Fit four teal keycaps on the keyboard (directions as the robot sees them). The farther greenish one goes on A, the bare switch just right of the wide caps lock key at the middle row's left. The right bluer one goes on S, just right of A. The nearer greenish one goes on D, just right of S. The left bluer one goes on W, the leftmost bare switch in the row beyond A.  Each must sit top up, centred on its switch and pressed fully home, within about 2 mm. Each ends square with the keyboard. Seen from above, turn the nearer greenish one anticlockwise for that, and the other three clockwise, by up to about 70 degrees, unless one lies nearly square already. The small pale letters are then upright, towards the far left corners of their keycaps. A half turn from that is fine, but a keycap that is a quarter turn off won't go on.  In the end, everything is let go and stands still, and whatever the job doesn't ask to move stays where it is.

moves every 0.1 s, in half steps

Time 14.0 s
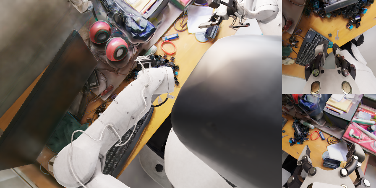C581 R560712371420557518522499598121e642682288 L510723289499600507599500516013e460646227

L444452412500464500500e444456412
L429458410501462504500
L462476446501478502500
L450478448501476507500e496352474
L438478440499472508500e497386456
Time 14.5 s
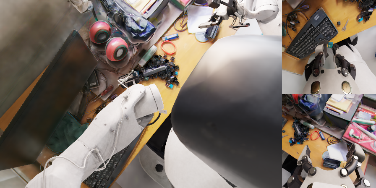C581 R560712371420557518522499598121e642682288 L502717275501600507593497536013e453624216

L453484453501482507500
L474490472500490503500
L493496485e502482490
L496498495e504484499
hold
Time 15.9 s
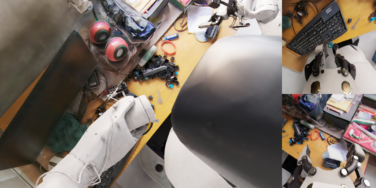C581 R560712371420557518522499598121e642682288 L494717266497600506590500544013e452614210

L460544447493496501500e502478487
L452548434493494501500e504474483
L445550423492490499500e504470481
L439548413492486499500e506468479
L436542405493480501500e508466475
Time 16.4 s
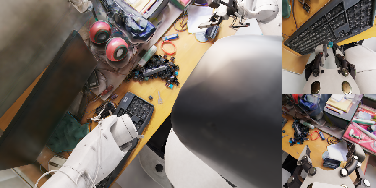C581 R560712371420557518522499598121e642682288 L483729250499600500587501550013e454607206

L434536401496476501500e509466474
L436528402497474500500e511466473
L437518401498470501500e511466473
L440510407503466503500e512468471
L444504412504466505500e512470471
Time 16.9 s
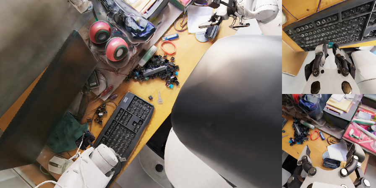C581 R560712371420557518522499598121e642682288 L467736225499600501570500571013e456598199

L448500420504468505500e511474475
L456496430504472505500e510478478
L463494444502476506500e509482479
L474494459504480505500e506488485
L485496476503488503500e505492490
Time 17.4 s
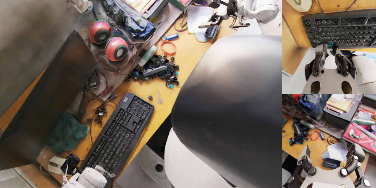C581 R560712371420557518522499598121e642682288 L457735211494600504553500585013e458594194

L494498487e502498496
hold
hold
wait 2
L500506500
L502512499
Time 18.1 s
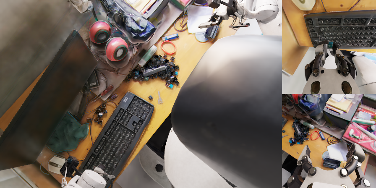C581 R560712371420557518522499598121e642682288 L457736210494600504552500585013e458594194

L503516500
L501516502
L501516502
L501512502
L501512502500502500500
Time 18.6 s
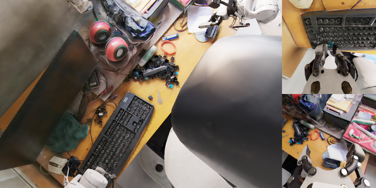C581 R560712371420557518522499598121e642682288 L458739210494600504552500585013e456597195

L500514503
L501516502
L501516502
L501516502
L501512502
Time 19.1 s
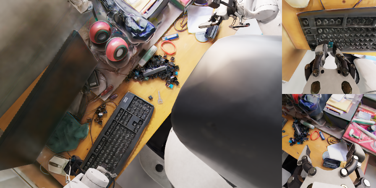C581 R560712371420557518522499598121e642682288 L458743210494600504553500585013e455601196

L500512500
L498514501
L500512503
L500508503
L498508501
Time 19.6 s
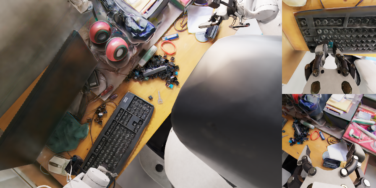C581 R560712371420557518522499598121e642682288 L458745210494600503553500585013e454603197

L497508503
L500508503
L497506503
L498506501
L498506501
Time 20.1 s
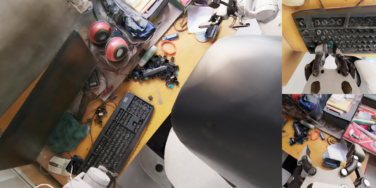C581 R560712371420557518522499598121e642682288 L458747210494600504553500585013e453605197

L497506503
L497506503
L497504503
L497504503
L498504501
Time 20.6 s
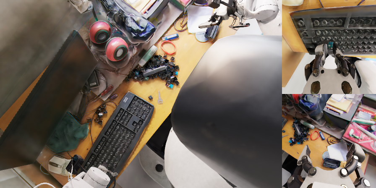C581 R560712371420557518522499598121e642682288 L458748210494600504553500585013e452606197

L498506501
L500500500
hold
hold
hold
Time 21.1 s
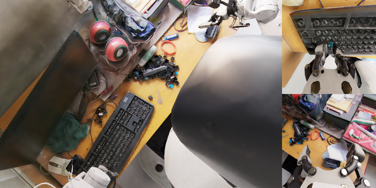C581 R560712371420557518522499598121e642682288 L458748210494600504553500585013e452606197

L500502500500500500514
hold
L500500500500500500496
L498500501500500500491
L498500501500500500494
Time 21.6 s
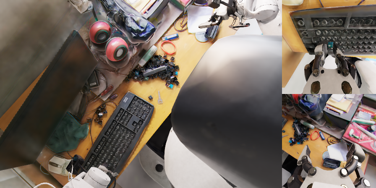C581 R560712371420557518522499598121e642682288 L458748210494600504553500585016e452606197

hold
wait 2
L500496500
L500492500
L502484499
L502478499
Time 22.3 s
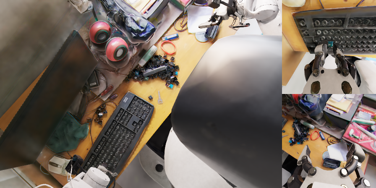C581 R560712371420557518522499598121e642682288 L458746210494600504553500585016e453604197

L509466511499500498507
L517458523499498498507
L537462553499496498505
L555472577497496500500
L570482592499498498500
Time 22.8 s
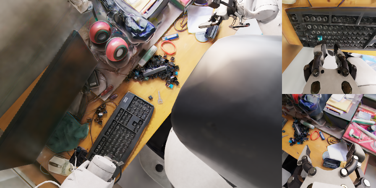C581 R560712371420557518522499598121e642682288 L466738221494600501548502588022e457599201

L579492596499498498500
L583498595
L584500594502500499500
L583502592
L583502592502500499500
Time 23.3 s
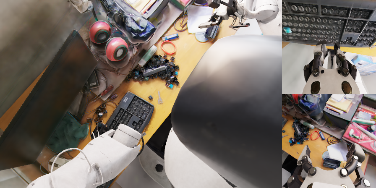C581 R560712371420557518522499598121e642682288 L484737241494600500545503589022e458604215

L584502594503500500500
L583502592504500502500
L586502589
L585502591504500499500
L583502592506500500500
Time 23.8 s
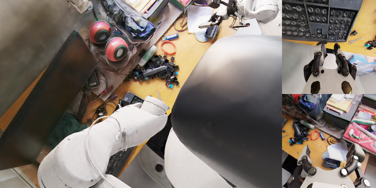C581 R560712371420557518522499598121e642682288 L506737266494600502543501590022e468613236

L582502591506500500500
L583502592506500500500
L580502592507500502500e543552548
L580504592508500501500e539562540
L585508591507500496500
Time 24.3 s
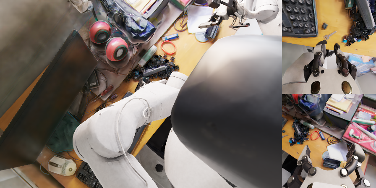C581 R560712371420557518522499598121e642682288 L524738287492599507543497590022e479623249

L567514577507500496500
L552520561506500498500
L528522534e512556508
L519522516e500550500
L508514504
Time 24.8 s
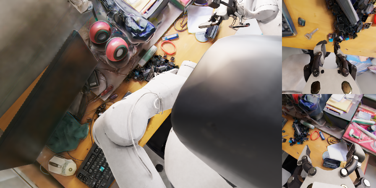C581 R560712371420557518522499598121e642682288 L535742300494599511543493590022e487635254

L503504500
hold
hold
L500506500
L500512500
L500516500
